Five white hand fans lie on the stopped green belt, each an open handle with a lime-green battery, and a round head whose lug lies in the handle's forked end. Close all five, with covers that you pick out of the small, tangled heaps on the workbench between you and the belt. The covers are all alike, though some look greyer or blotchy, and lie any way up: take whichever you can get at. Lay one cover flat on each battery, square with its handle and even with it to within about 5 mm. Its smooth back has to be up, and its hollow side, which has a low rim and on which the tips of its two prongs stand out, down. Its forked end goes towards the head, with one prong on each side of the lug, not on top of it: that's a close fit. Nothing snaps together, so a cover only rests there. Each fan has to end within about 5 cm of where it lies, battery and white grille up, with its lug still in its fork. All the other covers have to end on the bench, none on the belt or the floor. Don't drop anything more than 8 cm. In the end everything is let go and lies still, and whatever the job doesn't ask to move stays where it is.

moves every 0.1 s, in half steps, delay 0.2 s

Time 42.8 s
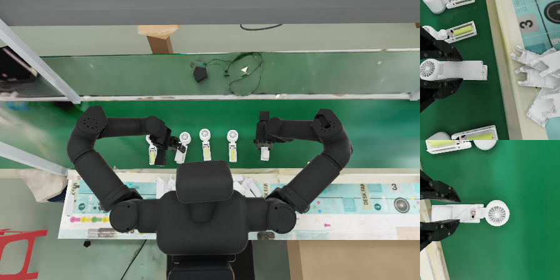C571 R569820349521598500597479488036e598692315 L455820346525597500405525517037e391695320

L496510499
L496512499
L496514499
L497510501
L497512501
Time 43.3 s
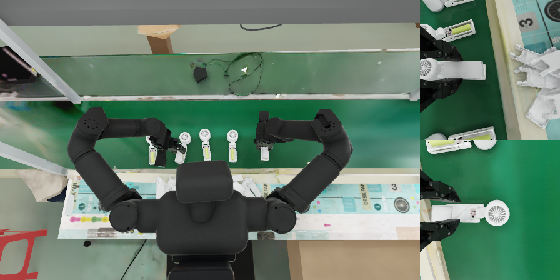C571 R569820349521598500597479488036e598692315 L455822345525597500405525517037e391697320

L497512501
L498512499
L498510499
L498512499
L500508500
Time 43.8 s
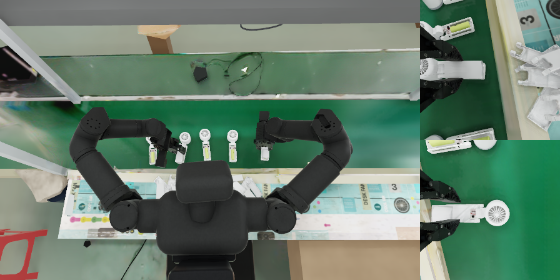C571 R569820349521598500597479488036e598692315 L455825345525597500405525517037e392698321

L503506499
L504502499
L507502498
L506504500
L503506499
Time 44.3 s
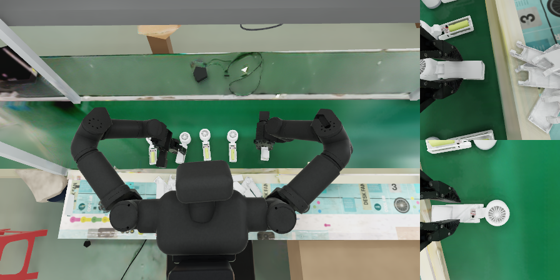C571 R569820349521598500597479488036e598692315 L455826345525597500404524517037e392699321

L500506500
L501506503501500503490
L502506501502502507490
L504504499503502510490
L505502497503500510490
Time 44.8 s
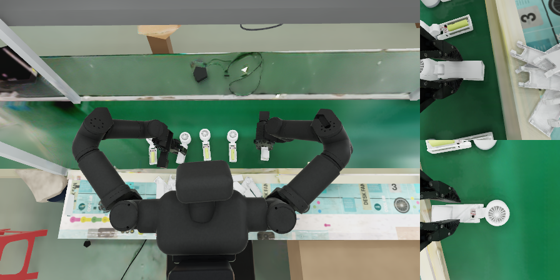C571 R569820349521598500597479488036e598692315 L456827345522597500404522517037e394699322

L503502497501500511490
L503502499501502511490
L504502501503502510490
L502504501503500510490
L503504499501500511490
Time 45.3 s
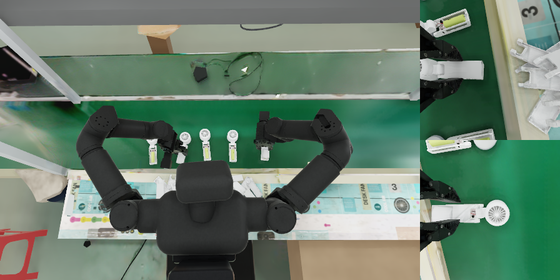C571 R569820349521598500597479488036e598692315 L456828345513599502402512517037e397699324

L500504500501502509490
L499504502
hold
hold
hold
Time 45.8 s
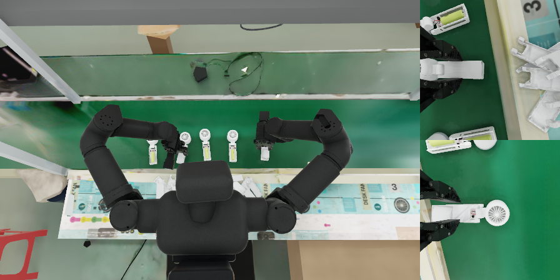C571 R569820349521598500597479488036e598693315 L456828345508600503402507517037e400699326

hold
R500506500497502501490
R502510501
R498514499495502503490
R497508497
R498508499
R496512499
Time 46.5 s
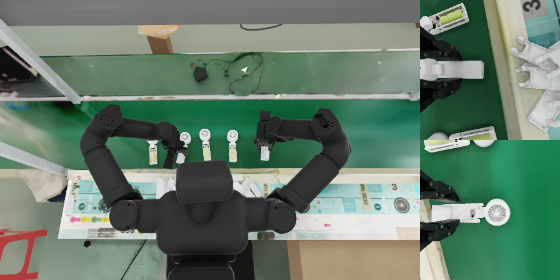C571 R570822349521598498597479487036e597693316 L456829345507600503402507518037e400700326

R496514499
R496510501
R497510503
R497512503
R497510501
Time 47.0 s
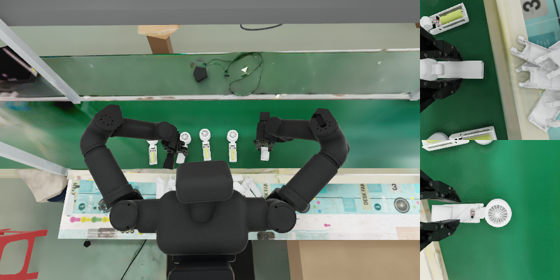C571 R570824349520598498597479487036e596695317 L456829345507600503402507518037e400700326

R496508501
R497508501
R500506500
R504504501
R504504499
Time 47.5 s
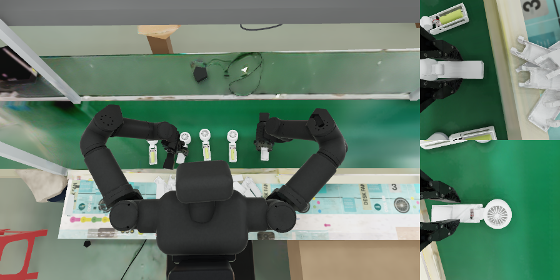C571 R570826349520598498597479487036e595696317 L456829345507600503402507518037e400700326

R507502498
R503504497
R501508498
R500508500501500503490
R500508500
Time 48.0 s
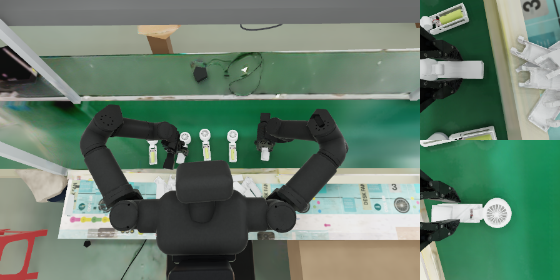C571 R571826348520598498597480487036e596696317 L456829345507600503402507518037e400700326

R501506498500500506490
R501504498501500511490
R504502499500500513490
R502502501501500511490
R502502501501500511490
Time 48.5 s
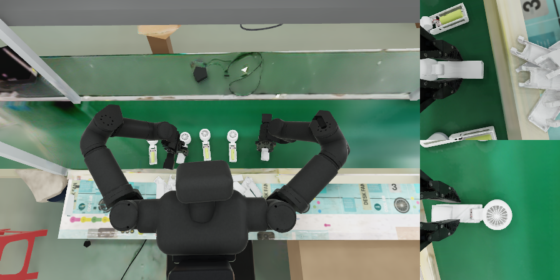C571 R571828348513599498598486488036e598696315 L456829345507600503402507518037e400700326

R500502500502500511490
R502502501502500511490
R500502500501500511490
R500502500499500508490
R497504501500500506490
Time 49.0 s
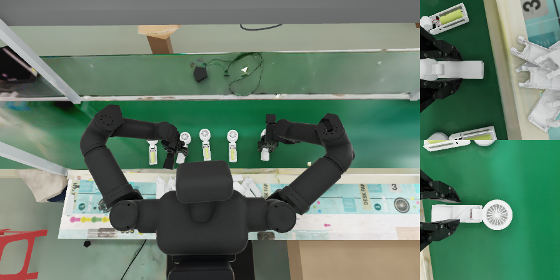C571 R571829348504600500599496488036e601696312 L456829345507600503402507518037e400700326

R497502501
hold
hold
hold
R498500499500500500527 L500500500499500502526
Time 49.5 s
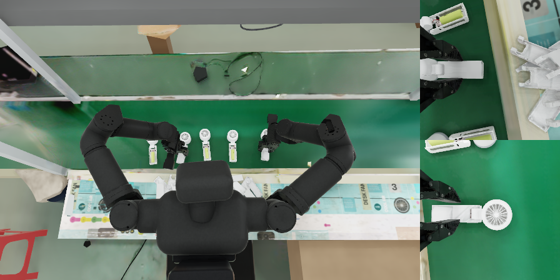C571 R571829349502600500599498488036e602697311 L456829345507600503402507518037e400700326

R498500499500500500527 L500500500499500502526
R500500500500500500521 L500498500500498500521
R500500500500500500508 L500498500500498500509
R500496500 L501494498
R500492500 L500492500
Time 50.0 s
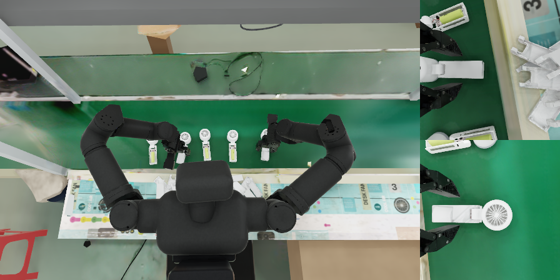C571 R571829349501600500599499488061e602696311 L456829345507600503402506518061e400699326

R500484500 L499484502
R500478500 L499478502
R496470492 L494464492
R494464485 L489454482
R488456468506486508490 L476448458501496498489
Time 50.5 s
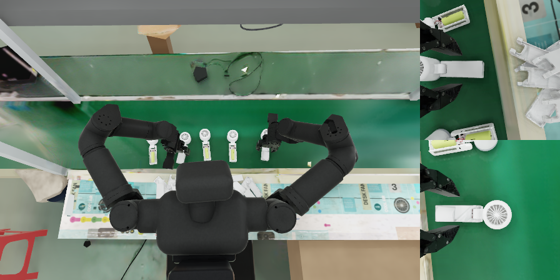C571 R571825348502600500599498488062e605695307 L455824344507600503402506517062e396697324

R482450454512474515489 L464448439499492497489
R479462444514474515491 L461464434499492496492
R476474447512478515500 L464478439501492496500
R477482444509480511500 L463486435501492498500
R483488463506488508500 L476490454
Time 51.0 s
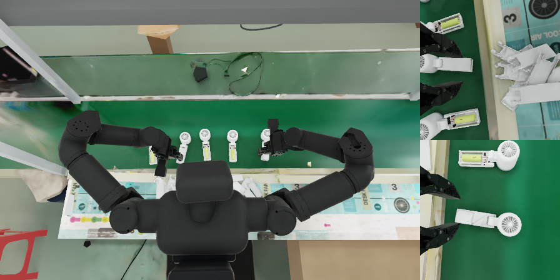C571 R567816337492599508599508507052e614693292 L447815331509600504401508512053e384691313

R483490463508488509500 L475490456499496497500
R483492456512482508500 L467490449501494498500
R476492441511480510500 L461490434499492497500
R480492459508488509500 L476492454499494497500
R479492461509488510500 L475492456499494497500
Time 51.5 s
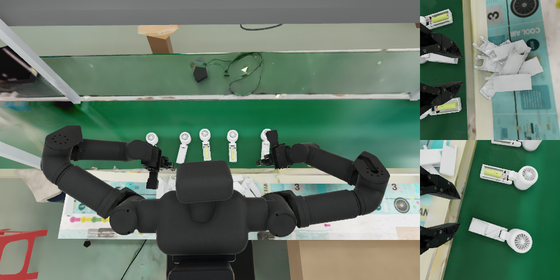C571 R563814325484598514596513523051e620701272 L439812317510599504401510507052e372692298

R478492452514482509500 L467492447501494498500
R471490442513480511500 L465494435499492497500
R473488438515480511500 L476502452499492496500
R474490432518478510500 L486512466499490496500
R478492435512482508500 L489514477501492498500
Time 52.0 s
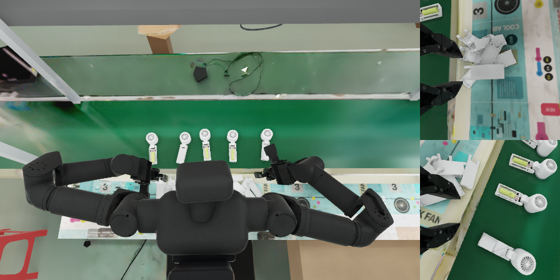C571 R558812313473594522590516541051e619712245 L431812304512599504401512502052e362699276

R477492431513482506500 L495508490
R475492430516480508500
R473496423510484508500 L499498504
R480500430509486505500 L499500504
R479502442511484506500 Le499496504
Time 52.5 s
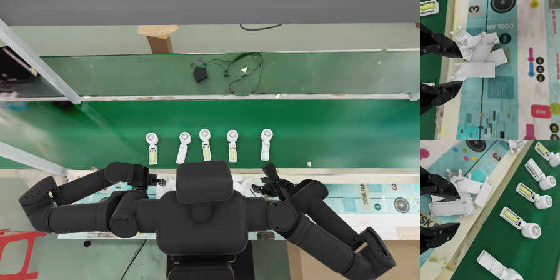C571 R553810299463588530580513558051e611706221 L430813301513599504401513499052e360709261

R480504447507488504500
R488504456505490504500
R488502466505492504500
R491508476508492503500
R488510485508492503500
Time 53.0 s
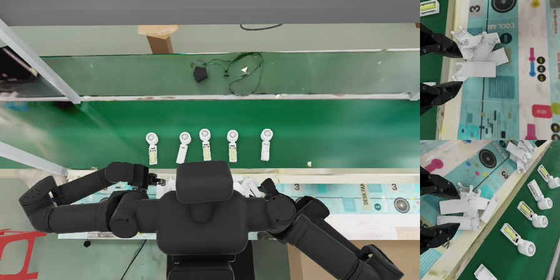C571 R549810289457584534572509568051e608696215 L430813301513599504401513499052e360709261

R489512488508492503500
R490510492508492503500
R491510490508492503500
R489508494508492503500
R491508495506494502500
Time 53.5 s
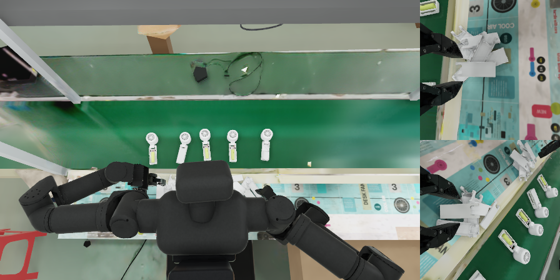C571 R547812287453580537567505574051e609695215 L430814301513599504401513499052e360709261

R496504499e497506495
Re494504492
hold
hold
hold
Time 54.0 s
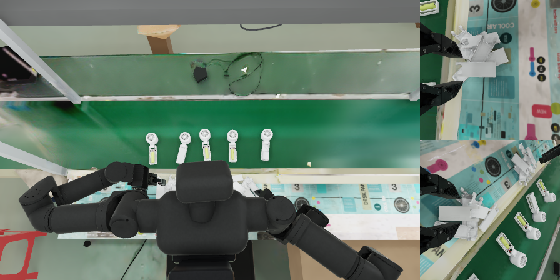C571 R546813286451579538565504576051e609696215 L430814301512599504401513499052e360707264

hold
R494508504 L501510498
R491518508499500502500 L503520499
R490522511501500504500 L503524492
R490524511 L505526485e514616408
R488520511 L506524487e512646367
R488516511 L496526494e514646359
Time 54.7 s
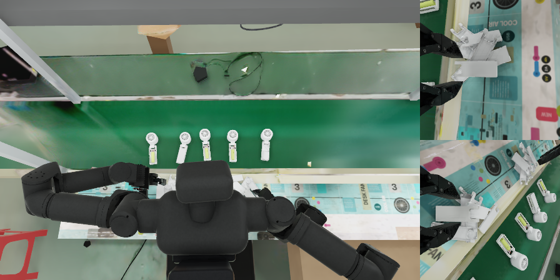C571 R544817288450578538565505576051e610700217 L432817302513599505401513500052e361702273

R491510508 L485526493e516630366
R494508506 L484524492e518622373
R497504503499502502475 L484518490499496504474e518610379
R499502502499502502475 L486512491499498504474e518602386
R500500500500502500481 L489508490499498502480e518594392
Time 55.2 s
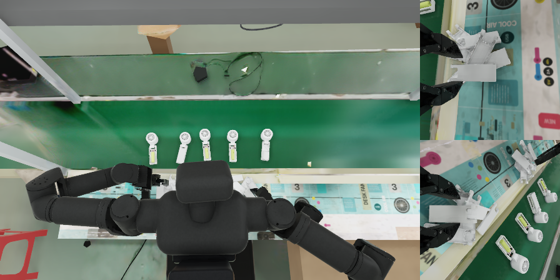C571 R542819289450578538565505576046e611705220 L433820302514599505401514499047e361709269

R500498500500500500491 L491506490499498502489e518588398
R500496500500500500491 L491502490499498502489e515580406
R500496500500500500491 L491500490497500501489e515574412
R503490499 L492492491e513558424
R506484496 L494486492e509542437
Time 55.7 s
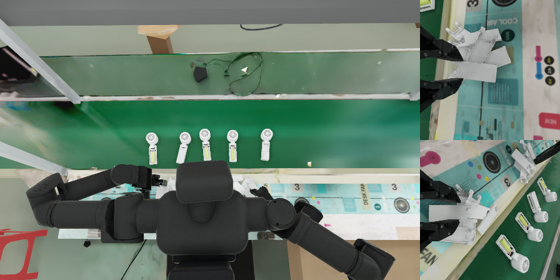C571 R542819289450577538565505576036e611704219 L432821302513599506401513499038e361711265

R506472494 L498472493e502516456
R509464492 L497462495e496484480
R511458491 L498456499e496460511
R515456488 L498452499e503396558
R509472492 L499470502
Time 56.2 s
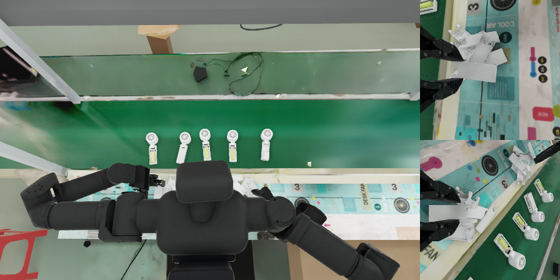C571 R544812288449577538565505576036e610698216 L430814300512599504401513499038e360707264

R505492497 L500490500e507434555
Le507446553
Re494502492 Le507444553
Re494502492 Le507444553
Le507444553
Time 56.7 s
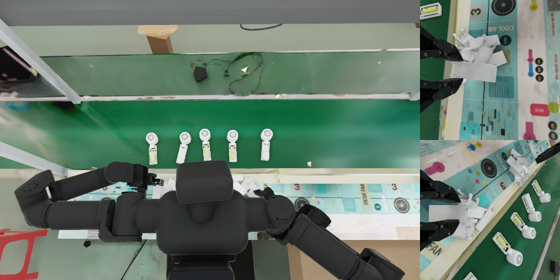C571 R545809287449577538565505576036e608694214 L430810301512599505401512499038e360702265

Le507444553
Le507444553
R495494515489508501490 L494502519499496508490
R491488533477518500490 L488504540497492514490
R481476557478518501490 L490506566500492513490
R479474569483516501490 L486506578501492511490
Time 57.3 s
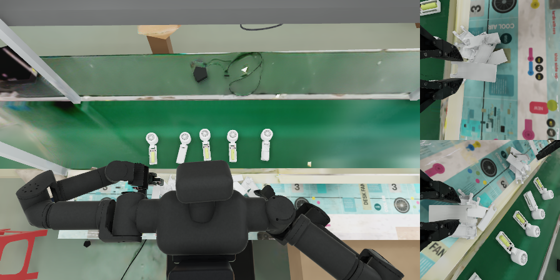C571 R545809288452581533571513569036e608697215 L429811303507600503400507496038e361707266

R483476564489512501490 L488506568501494509490e515548530
R485482569492510499490 L485506569501494509490e516534541
R484488571490512499490 L482506572501496511490
R483488581491512497490 L484508579501496511490
R488492561494506498490 L490506554500496506490
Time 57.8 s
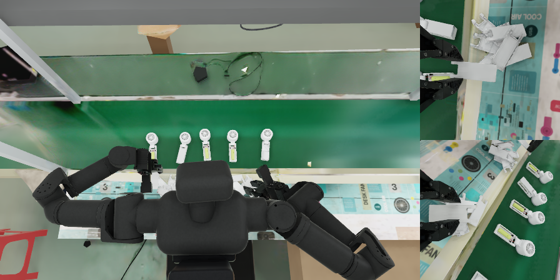C571 R540806301456586526579524556036e613712227 L425812320497600503400497491038e365722271

R490500560494506498490 L491506552500496506490
R485510556488512498490 L484508560499496508490
R485510569486514497490 L483508575499494508490e527524551
R492508548491508497490 L486506552500496506490e518508540
R498510550493508496490 L488504553499496508490
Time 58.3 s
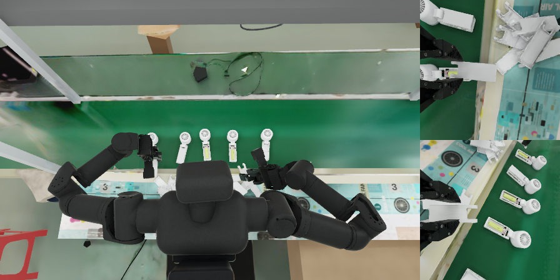C571 R536806315459589520585529544036e618721251 L421814335490599502401490487038e370731280

R490506535494508498490 L492504531500498506490
R484508554494510500490 L492504544500498506490
R478514558487514500490 L483508556499496510490
R472516575487518500490 L486514554500494513490
R471514579486518497490 L488518536500494513490e519498536
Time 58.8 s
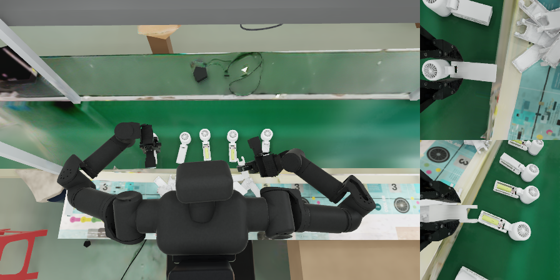C571 R535810325465592515590529534036e615729267 L418816347483599501403483484038e375734288

R474514571486516497490 L490522524501496511490e515494530
R476512566488514498490 L492510516500498506490
R481512555490514499490 L498504506
R483512543490512499490
R486510535492510497490
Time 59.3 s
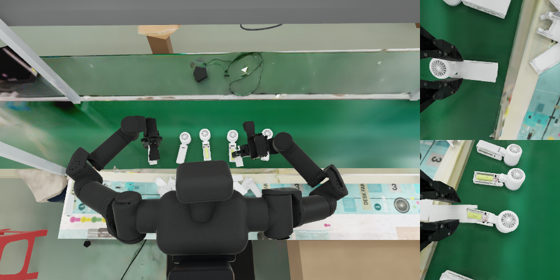C571 R530814340469595508594529517036e603743280 L416819352477597500405477480038e379735295

R488506528494508498490
R489508520494508500490
R494512513492510497490 Le496488505
R493512508492508497490 Le496486507
R491508508494506500490 L497498501
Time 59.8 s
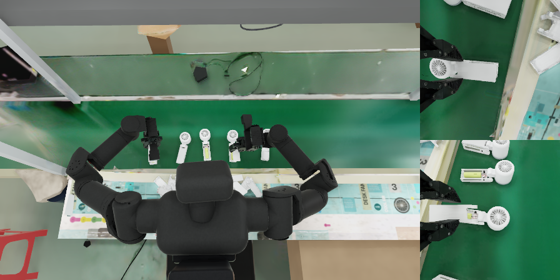C571 R528817346473596504596527507036e598746287 L416819352477597500405477481038e379735295

R495508509494508500490
R495510509494508498490
R494510506494508498490
R492504504e500492513
R497500503e506490508
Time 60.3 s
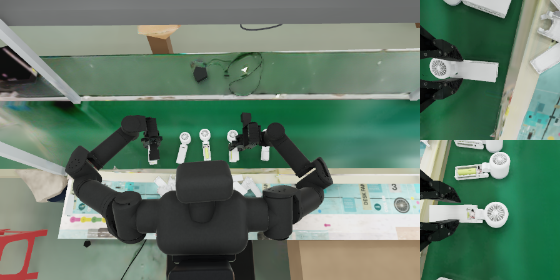C571 R528820348474597501597526500036e595747289 L416819352476597500405477481038e379733296

hold
hold
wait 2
L501504498501500503490
L501510498501502504490
L499512496
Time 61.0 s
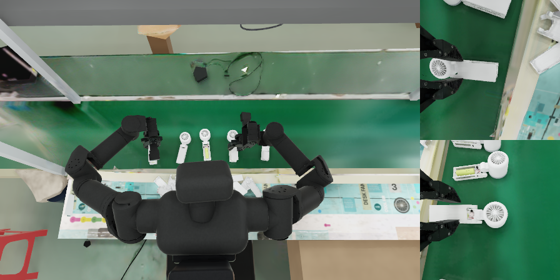C571 R527820348474597501597526499037e595747291 L416819352476597500405477480038e379733296

L501512496
L499514497
L501516498
L499512497
L501510498e500492506
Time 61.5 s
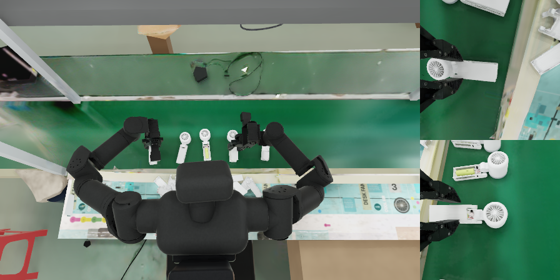C571 R527820348474597501597526499037e595747291 L416822352475597501405475481038e380734296

L500512500e500492506
L496510501
L496510501
L497510501
L496508499
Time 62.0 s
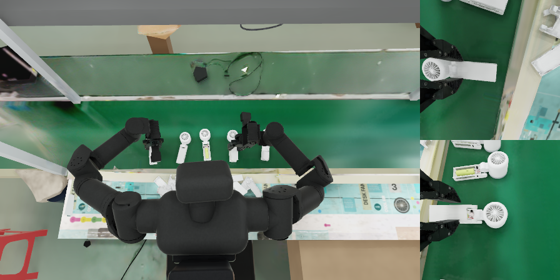C571 R527820348474597501597526499037e595747291 L416824352475597501405475481038e380734297

L494504498
L492502499
L490502499
L492506499
L494508498
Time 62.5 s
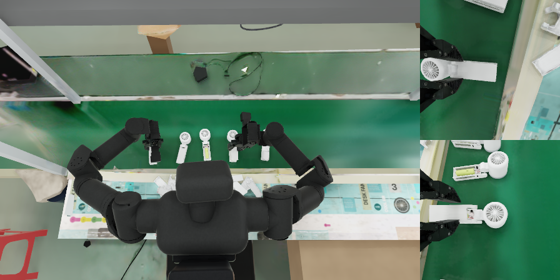C571 R527820348474597501597526499037e595747291 L415825352475597500405475481038e380734297

L496508499
L496508499501500498490
L496506499502500494490
L492504497501500492490
L494502498501500492490
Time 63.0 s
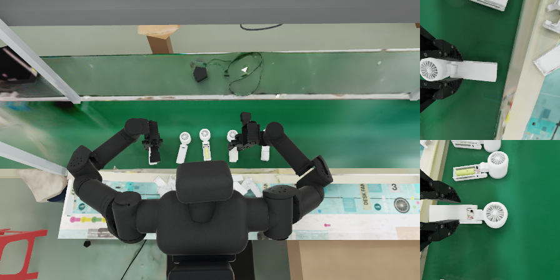C571 R527820348474597501597526499037e595747291 L415826352477597501404478481038e379733296

L494504500501500490490
L496504499501500490490
L494502500501500490490
L496504501501500490490
L494504500501500492490
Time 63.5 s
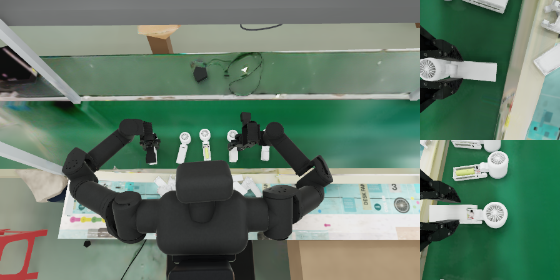C571 R527820348474597501597526499037e595747291 L415827351487599502403488481038e377732293

L496506499500500494490
L497504501
Le497492503
Le497492503
L500500500
